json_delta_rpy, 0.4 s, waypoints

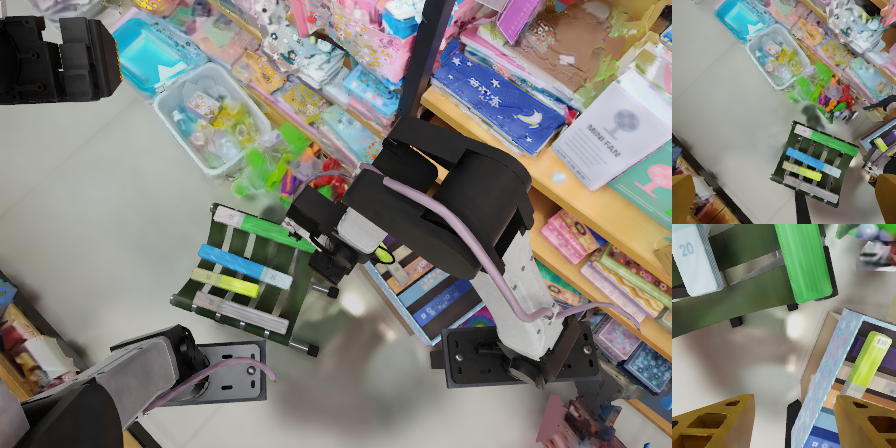R 188 19 -140, 8 15 -99, 78 -62 -3, 39. L 275 277 326, 52 1 -85, 0 -100 -1, 93. Camera -2 27 704, 28 -2 -96, -6 -100 0

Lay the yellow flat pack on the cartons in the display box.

{"right": {"position": {"x": -16.1, "y": 173.0, "z": 6.4}, "rotation": {"roll": 1.3, "pitch": -2.0, "yaw": 13.9}}, "left": {"grip": 1.00}}
